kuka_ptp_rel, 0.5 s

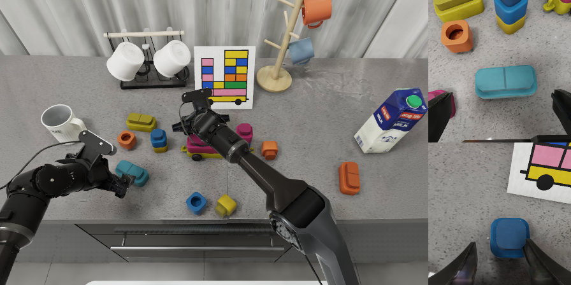R joints 39 131 -123 -24 49 38, 495 45 54, 65 16 -74, 23 -97 0, 47. L joints 0 69 -51 -25 44 45, 306 244 95, 55 -24 -80, -47 -88 -7, 90. Camera -3 5 697, 55 -1 -84, 0 -100 1

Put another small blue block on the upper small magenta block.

R: PTP_REL {A1 0.10, A2 -0.51, A3 -0.42, A4 -0.45, A5 0.74, A6 0.53}
R: GRIP(46.8)
L: PTP_REL {A1 -0.19, A2 -0.20, A3 0.03, A4 0.66, A5 -0.18, A6 -0.87}
L: GRIP(90.2)
